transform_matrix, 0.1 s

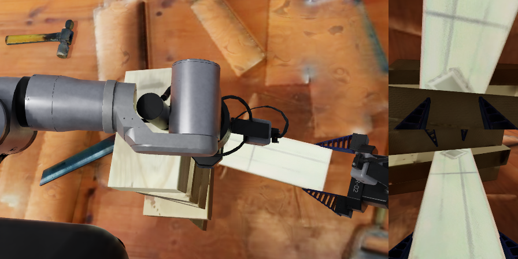R 297 -260 100, 23 92 -32, 97 -24 -1, 89. L 340 -65 138, 11 5 -99, -99 5 -11, 56. Camera 145 -209 891, 27 23 -94, 7 -97 -22
right matrix: 0.087 0.970 0.228 0.297 0.309 -0.244 0.919 -0.260 0.947 -0.010 -0.321 0.100; gripper: 0.089
left matrix: -0.041 -0.993 0.111 0.340 -0.998 0.046 0.046 -0.065 -0.050 -0.109 -0.993 0.138; gripper: 0.056

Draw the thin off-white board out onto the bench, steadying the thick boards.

right matrix: 0.090 0.967 0.239 0.299 0.328 -0.255 0.909 -0.282 0.940 -0.004 -0.340 0.097; gripper: 0.048
left matrix: -0.039 -0.993 0.111 0.340 -0.998 0.045 0.049 -0.064 -0.054 -0.108 -0.993 0.137; gripper: 0.055
